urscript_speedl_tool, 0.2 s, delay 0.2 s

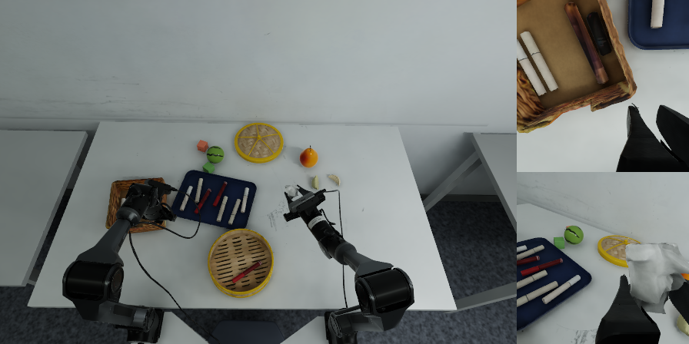R 129 864 477, -43 24 87, 87 -16 47, 43. L -323 926 411, -10 99 13, 96 13 -25, 24. Camera 1045, 1 84 54, 100 -2 0

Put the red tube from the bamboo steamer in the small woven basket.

speedl(in_tool([0.000, 0.000, 0.000, 0.00, 0.00, 0.00]), a=5) # right
rq_move(158) # right
speedl(in_tool([-0.016, 0.142, -0.017, -0.06, 0.05, 0.30]), a=5) # left
rq_move(196) # left
